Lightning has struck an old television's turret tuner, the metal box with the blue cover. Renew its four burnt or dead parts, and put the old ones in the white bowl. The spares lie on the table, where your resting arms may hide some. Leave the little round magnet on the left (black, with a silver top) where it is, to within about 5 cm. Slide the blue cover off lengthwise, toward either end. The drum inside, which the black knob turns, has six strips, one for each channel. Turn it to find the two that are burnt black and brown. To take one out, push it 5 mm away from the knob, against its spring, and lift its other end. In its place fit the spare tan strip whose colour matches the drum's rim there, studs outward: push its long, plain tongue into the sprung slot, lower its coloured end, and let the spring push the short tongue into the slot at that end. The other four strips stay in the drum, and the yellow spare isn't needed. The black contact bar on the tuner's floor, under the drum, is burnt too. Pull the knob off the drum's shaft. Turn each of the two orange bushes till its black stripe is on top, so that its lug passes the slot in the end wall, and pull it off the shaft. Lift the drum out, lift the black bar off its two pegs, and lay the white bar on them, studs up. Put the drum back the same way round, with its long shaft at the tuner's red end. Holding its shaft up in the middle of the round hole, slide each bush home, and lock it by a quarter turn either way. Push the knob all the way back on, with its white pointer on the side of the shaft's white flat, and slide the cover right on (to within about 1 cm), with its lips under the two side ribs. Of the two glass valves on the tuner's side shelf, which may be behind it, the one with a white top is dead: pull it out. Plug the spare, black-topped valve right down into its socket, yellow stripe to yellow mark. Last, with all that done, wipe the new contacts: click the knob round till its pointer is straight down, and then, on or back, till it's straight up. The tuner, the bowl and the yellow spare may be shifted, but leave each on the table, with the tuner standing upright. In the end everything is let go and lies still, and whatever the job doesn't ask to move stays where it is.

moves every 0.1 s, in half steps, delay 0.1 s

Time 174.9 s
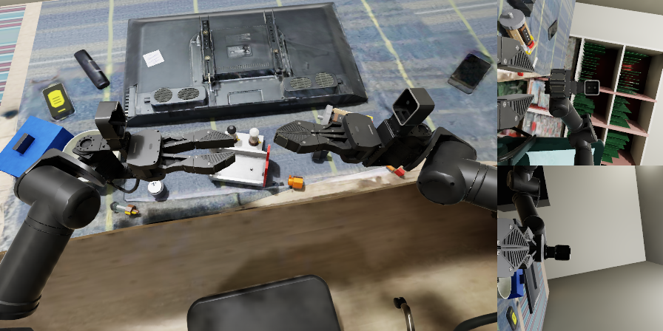C567 R511607310402483492490517598000e635592259 L494614307599501510510482402029e402624222

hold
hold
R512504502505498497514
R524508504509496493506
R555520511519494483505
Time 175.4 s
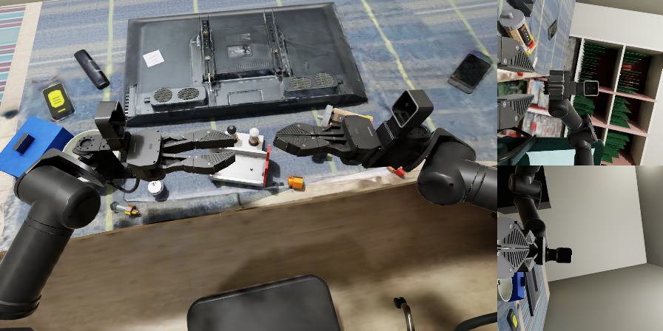C567 R512608309402485490488516598003e636592259 L494614307599501510510482402029e402624222

R579530515528490476500
R603538525538490470500
R614544523540488466500
R619542528542490465506
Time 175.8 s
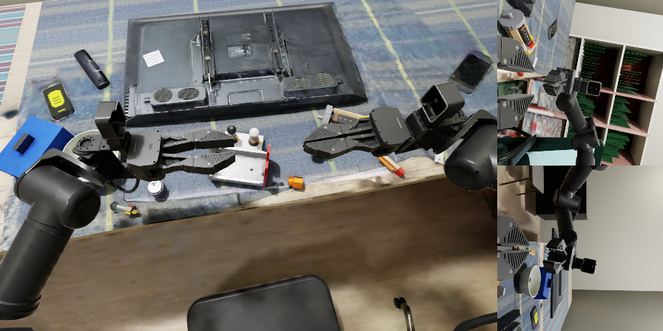C567 R529616310402507480480497598004e639588255 L494614307599501510510482402029e402624222

R617542528542488465506
R617540526542486467507
R617542526542486467505
R617542526542488465506
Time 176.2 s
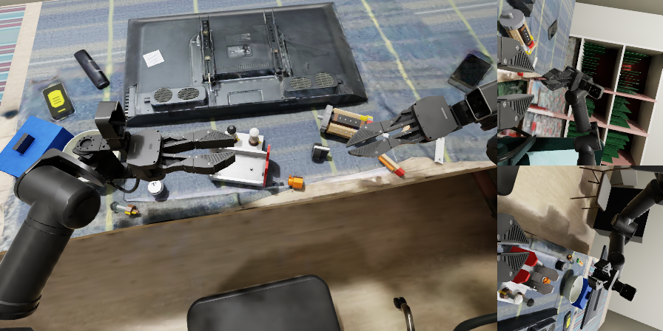C567 R554626314411539476465475590011e641585252 L494614307599501510510482402029e402624222

R617542526542488465500
R618540524542486467506
R618542524542486467500
R620542524542486467506
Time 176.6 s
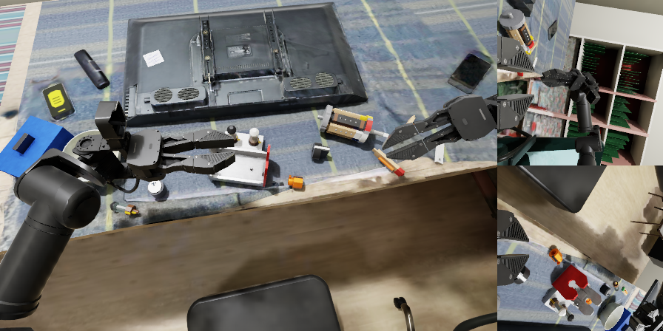C567 R579637318428567483446461575016e641584251 L494614307599501510510482402029e402624222

R620542522542486465500e503506494
R618542524542486465506e503506492
R616544520540486466500
R616544520540486466506
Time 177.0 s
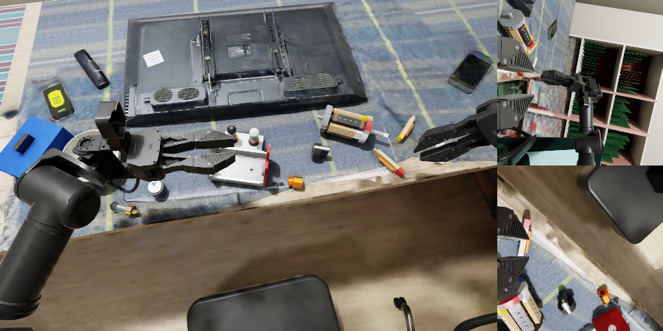C567 R603647322450587501427457553022e642583250 L494614307599501510510482402029e402624222

R618540520540486466500
R607530518538488470506
R599528517535488471500
R573518512526490478500
